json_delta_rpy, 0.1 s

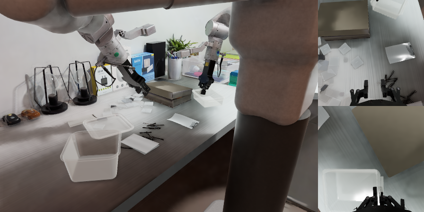R 321 -190 40, 2 28 -96, 86 -50 -13, 3. L 364 123 116, -2 -57 -82, -100 5 0, 27. Camera -161 605 361, 62 -68 -39, -73 -68 0

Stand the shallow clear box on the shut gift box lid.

{"right": {"position": {"x": -1.2, "y": -0.3, "z": 5.2}, "grip": 0.00}, "left": {"grip": 0.40}}
